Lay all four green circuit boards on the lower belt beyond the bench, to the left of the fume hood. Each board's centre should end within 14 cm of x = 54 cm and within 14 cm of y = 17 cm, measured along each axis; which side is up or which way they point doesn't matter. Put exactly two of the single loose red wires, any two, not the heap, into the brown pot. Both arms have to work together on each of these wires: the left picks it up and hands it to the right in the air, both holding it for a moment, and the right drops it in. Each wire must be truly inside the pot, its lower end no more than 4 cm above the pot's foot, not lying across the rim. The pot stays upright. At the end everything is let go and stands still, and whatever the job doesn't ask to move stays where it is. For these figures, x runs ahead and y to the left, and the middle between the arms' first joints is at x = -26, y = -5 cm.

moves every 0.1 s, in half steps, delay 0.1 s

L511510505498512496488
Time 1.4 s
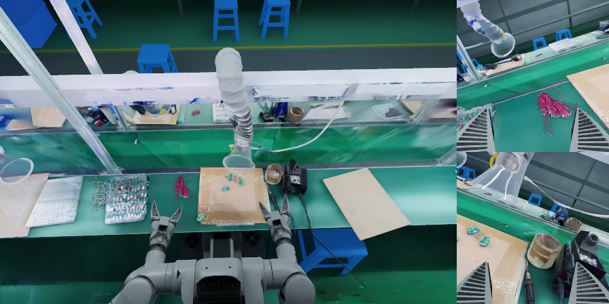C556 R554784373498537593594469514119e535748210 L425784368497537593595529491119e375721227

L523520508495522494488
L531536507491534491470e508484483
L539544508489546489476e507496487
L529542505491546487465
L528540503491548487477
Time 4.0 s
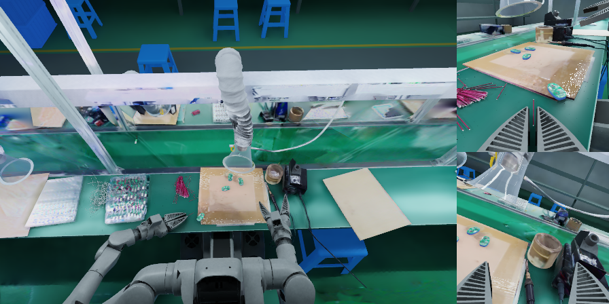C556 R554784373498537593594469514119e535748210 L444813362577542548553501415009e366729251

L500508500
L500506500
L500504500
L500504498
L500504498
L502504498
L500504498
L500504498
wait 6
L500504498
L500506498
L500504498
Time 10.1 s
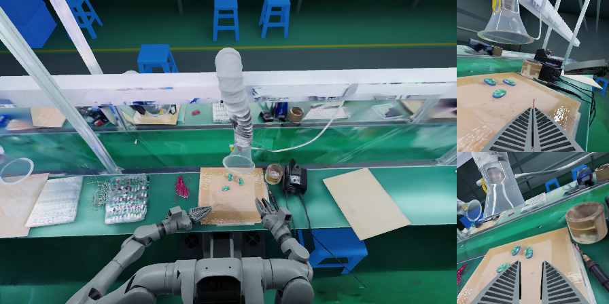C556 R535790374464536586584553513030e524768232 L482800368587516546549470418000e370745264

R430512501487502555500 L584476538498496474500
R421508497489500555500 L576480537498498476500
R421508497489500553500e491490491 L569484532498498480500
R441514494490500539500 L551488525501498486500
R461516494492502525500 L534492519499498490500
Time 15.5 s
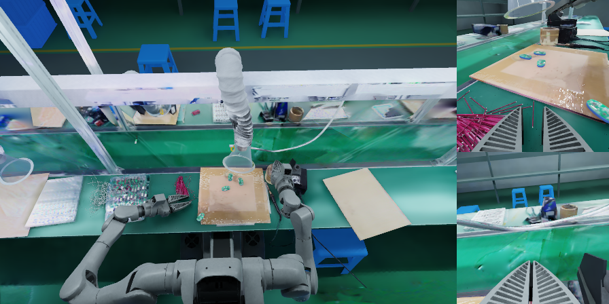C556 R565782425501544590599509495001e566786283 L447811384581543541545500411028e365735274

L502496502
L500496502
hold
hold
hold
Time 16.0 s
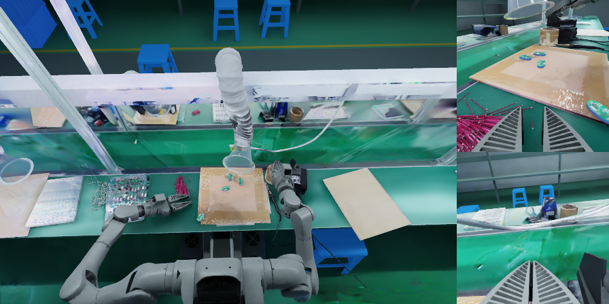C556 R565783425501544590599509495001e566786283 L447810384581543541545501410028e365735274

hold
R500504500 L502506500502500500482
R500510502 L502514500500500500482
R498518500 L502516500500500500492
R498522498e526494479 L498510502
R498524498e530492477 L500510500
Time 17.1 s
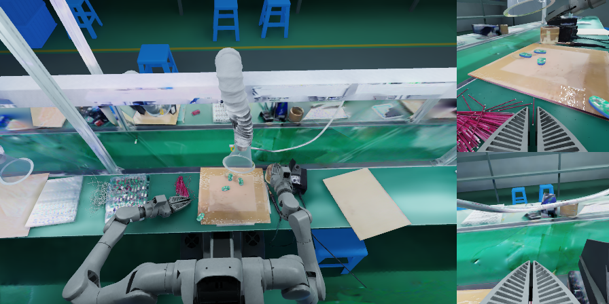C556 R565790425501544590599509495001e571784276 L447813384581542541545501411005e366738275

R498514500 L500496500
R498508500 L500488498
R498504500 L500486498
R498504498 L500492496
R498504498 L500492496
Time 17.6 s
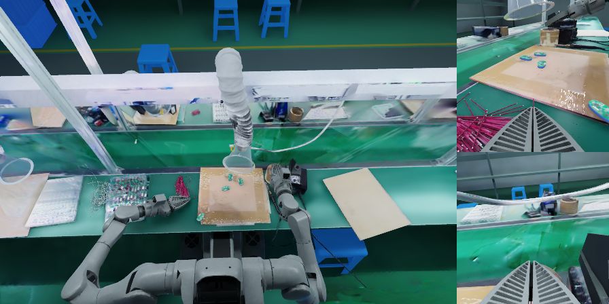C556 R565793425501544590599509495001e571784274 L447811384581542541545502410000e366737274

R498504500 L500492496
R498502500 L502494496
R496502500 L500496496e501504492
R496502500500500500526 L500494496e501506492
R498500500500500500526 L502496496
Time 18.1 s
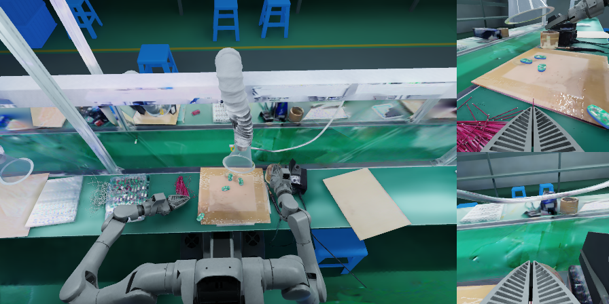C556 R565793425501544590599509495004e571784274 L447808384581542541545502411000e365735273

R500500500500500500519 L502498496
L500496496
L500494496
L502494496
L502494496
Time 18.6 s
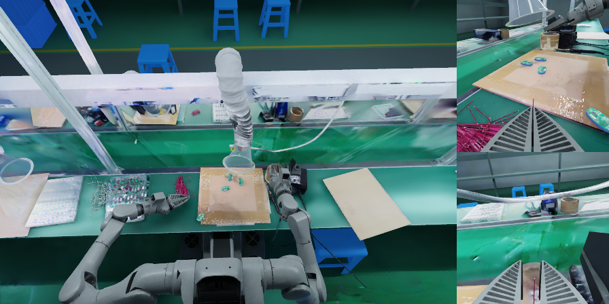C556 R565793425501544590599509495025e571784274 L447806384581542541545502411000e365735272

L502494496
L502496496
L502500496
L500502496
hold
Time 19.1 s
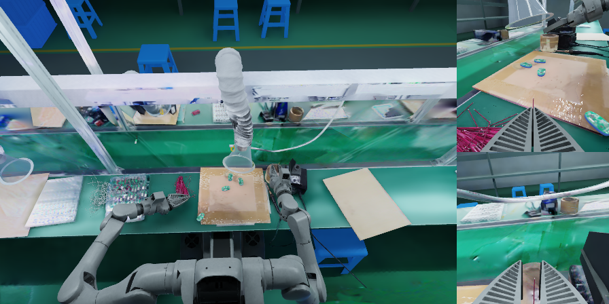C556 R565793425501544590599509495025e571784274 L447804384581542541545502411000e365734272

hold
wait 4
R494480482497500508500 L514494497497500494500
R487458467496500518500 L530490495495498488500
R444466455496498526500 L550484493490498481500
R404488445495498533500 L564478494490496475500
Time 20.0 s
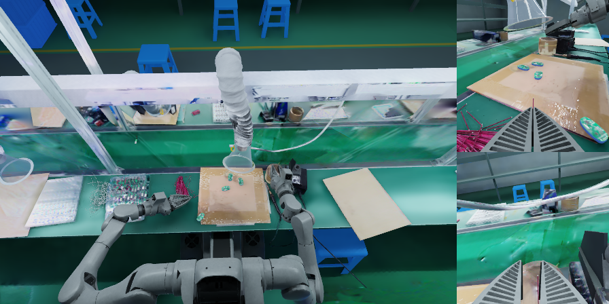C556 R560788420495546589598520495025e566785273 L453803382584537540545493411000e366737272

R388504438493498537505 L574474499489494471500
R384510437493498537505e440502439 L582472500487494467500
R383510433493498537506e447494425 L583472506485496465500
R391508430493500537500 L583470510487496465500
R391504426492500545500 L582472518487494467500
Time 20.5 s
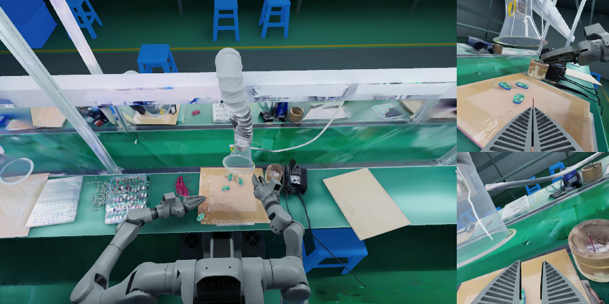C556 R531789404479546586587550495031e549785260 L473797381590517539543469415000e370748273

R394500424491498551500 L582474520487492465500
R398498423489498553500 L572476521489494469500
R402498425489500551500 L562480522489496473500
R428498441492500539500 L544486520492496481500
R454502456494500525500 L532490517495496486500
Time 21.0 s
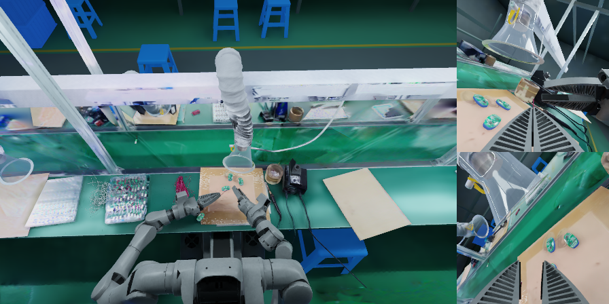C556 R506789386459540582559580491031e535777241 L490793384591499542536450421000e378761276

R476498478497500512500e501480468 L517494510497498494500
R495500492e509494487 L505498506
hold
R496496498
R496496498
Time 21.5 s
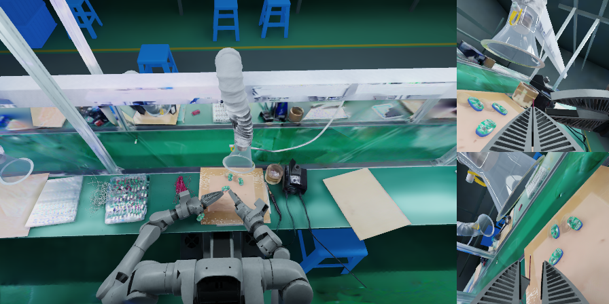C556 R503789383457539582554583489031e534774235 L492793385590498543536448422000e381764277

hold
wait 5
R490508521500500500496
R478514540
R476514548500500500492
R478510548502500500495
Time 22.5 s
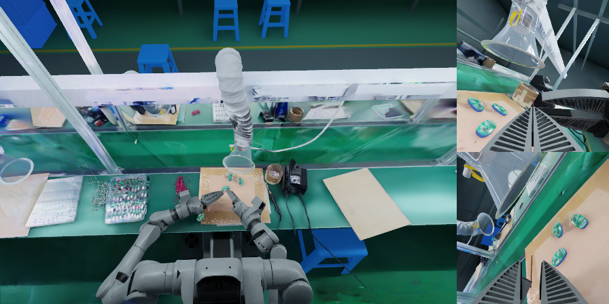C556 R500791387456539581554583489026e533776238 L492793386590498543536448422000e381764277

R489506531502502500476e506514524
R497498512500502500478e511506507
R502500502500500500495
R498496502
R498496502
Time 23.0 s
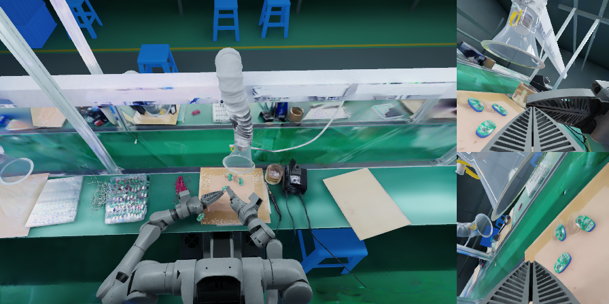C556 R498792392457539582555583489001e533778243 L492793386590498543536448422000e381764277

hold
hold
hold
hold
hold
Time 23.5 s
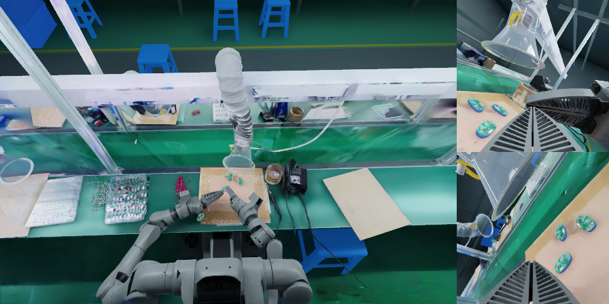C556 R498792392457538582554583490000e533778243 L492792386590497543536448422000e381764277

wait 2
L502500500500500500526
L502500500500500500526
L500502498500500500519
R502504500
R502504500
R502504500
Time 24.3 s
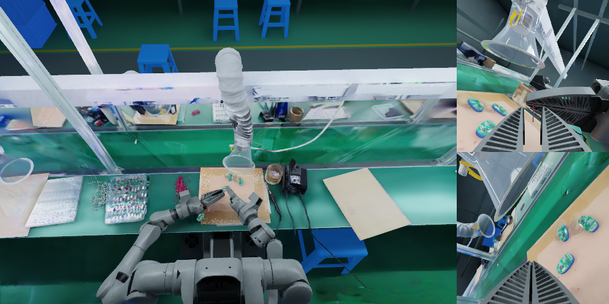C556 R497791393456538582554584490000e534779244 L492793386590498543536448422024e380763276

R502504498
R521496510501500488500 L477502488501496510500
R542486524504500476500 L456504476500494522500
R575476533509498469500 L437522446497490536513
R600474535509496465500 L426538421494488547513
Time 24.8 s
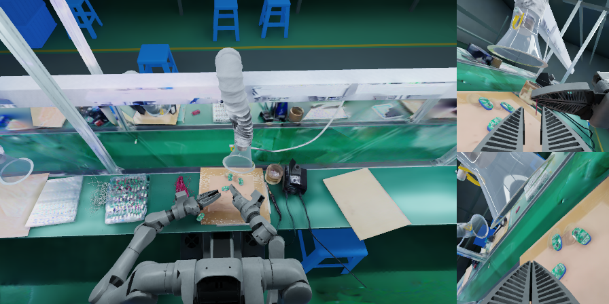C556 R507790396462542583565576491000e538782250 L483793384587510549548456424030e375754268

R608478540509496463500 L430548394493488549519
R609476546510496461500 L436552379491488549514
R611482550508496459500 L436546373488488547507
R610484554508496459500 L434536374488488543500
R610486560510496453500 L453538408488486543500
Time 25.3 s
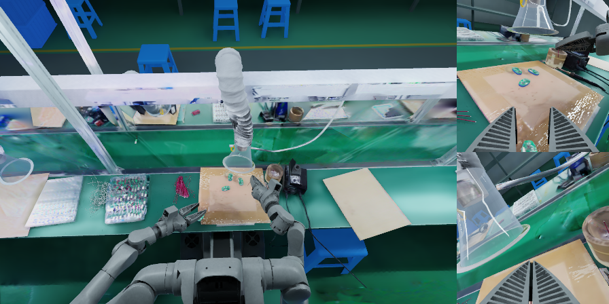C556 R536785408476547585587550497000e557786268 L462799361567545559572483432048e368729246

R610488562511496449500e611480550 L475540446490484545500
R605488564511496449500e612470538 L500530484495490537500e497518512
R603488567509498451500 L519522508498496526500e489544551
R573492551507498463500 L514504519501498514500
R552492537506498475500 L507492511
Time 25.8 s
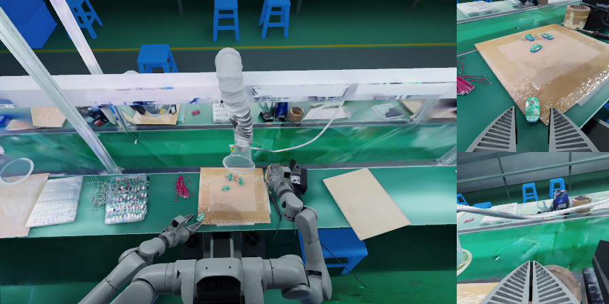C556 R560784421492546588599513502000e577782278 L460807356546564562580500441048e368725241

R524496518503498488500e532484503 L504496502
R507500507e518490500
hold
R498504498
R498504498
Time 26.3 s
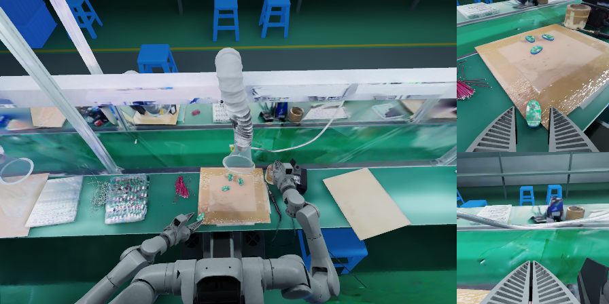C556 R565782425496545589600505503000e584779279 L460806357545564562580501440048e368727245

R498504498
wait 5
R500524500 L507514511
R500546500 L516526523
R502554498 L513522529
R504550498 L509516527
R504528500500500500526 L503508516502500500460
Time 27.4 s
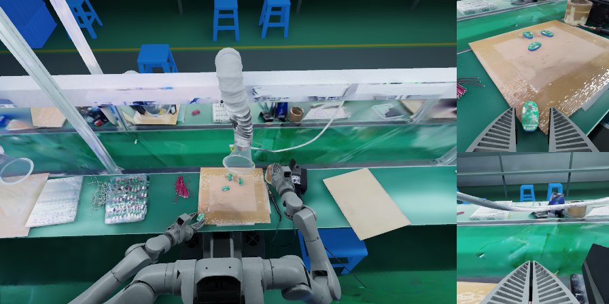C556 R564791425495545589600505503000e584779275 L464811359545565561580500440048e367729250

R504510500500500500526 L499498510502500500460
R502500500500500500519 L498498504502500500470
L498498504502500500477
L496500502500500500477
L498500502500500500477
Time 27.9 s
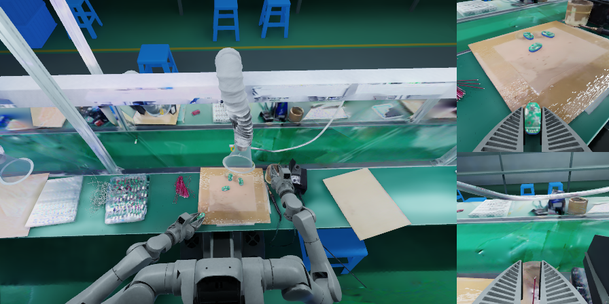C556 R564793425495545589600506503025e584779273 L464811361546564562580501440024e366730253

hold
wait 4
L497474508500494500490
L494448519500490500490
L484446564502488500490
L474456605502486502490
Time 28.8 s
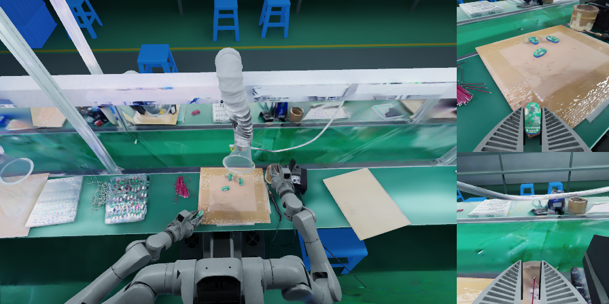C556 R564793425495545589600505503025e584779273 L463805365542565563584499445024e366731258

L464462634504484504490
L460460646506484503490
L458464651508484503490
L454466653508484503490
L452470653508482501490
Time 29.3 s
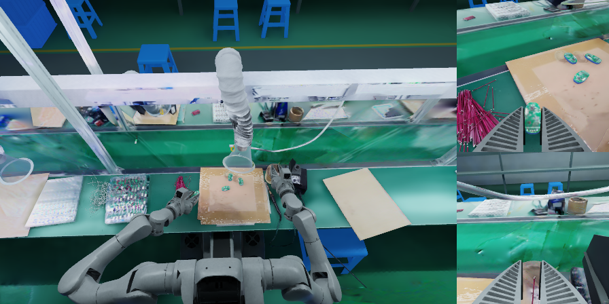C556 R564793425495545589600505503025e584779273 L454804395532567567590499457023e365733282

L452470655510480501490e524554582
L460482648508480499490e534568579
L465494640506482499490
L463506636504482500490
L462514632502482498490
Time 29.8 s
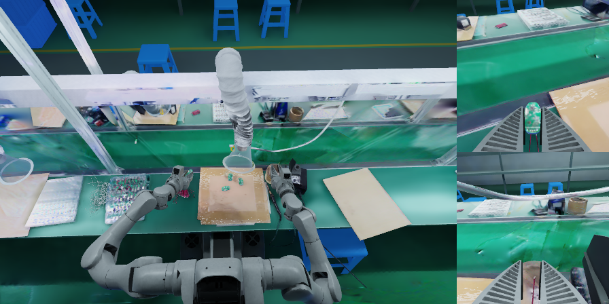C556 R564793425495545589600505503025e584779273 L444806426521565573596502472023e371742301

L467524622502482498490
L469532615504482498490
L487540578504490498490
L498544544
L502536520
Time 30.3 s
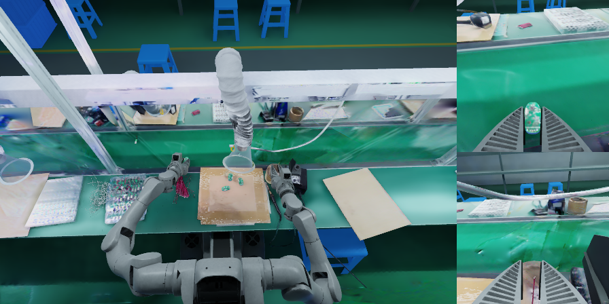C556 R564793425495545589600505503025e584779273 L436817451511564576599501484023e381749316

L501522508e512516503
L502508504500500500520e508512499
L504508498498500498520
L502502498500500500518
hold
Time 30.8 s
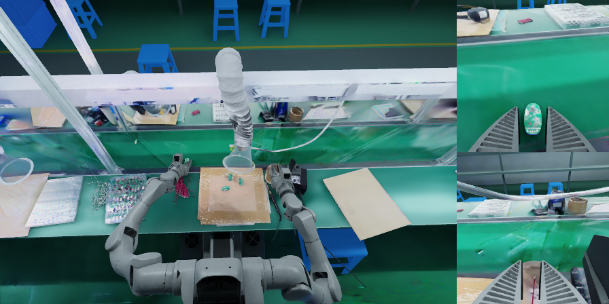C556 R564793425495545589600505503025e584779273 L436820453511564576599501484040e383751316

hold
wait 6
L501476492498510500500
L504452482498520500500
L526440455498534502500
L552442431498544504500
